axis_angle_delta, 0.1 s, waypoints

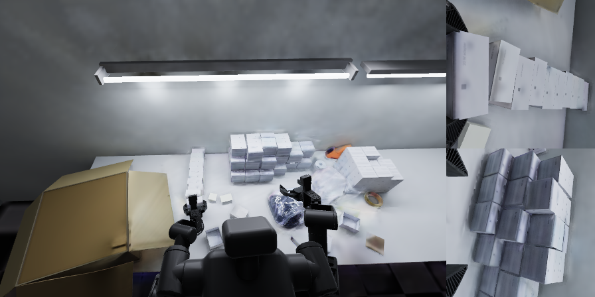R 488 -323 245, 81 23 -54, 28 -96 0, 108. L 455 236 73, 76 13 -64, 18 -98 0, 96. Camera -90 72 1263, 64 -2 -77, -3 -100 0

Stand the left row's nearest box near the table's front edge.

left position: -0.1 0.0 0.3; rotation: -0.14 0.34 0.93 0.4; gripper: 8.3
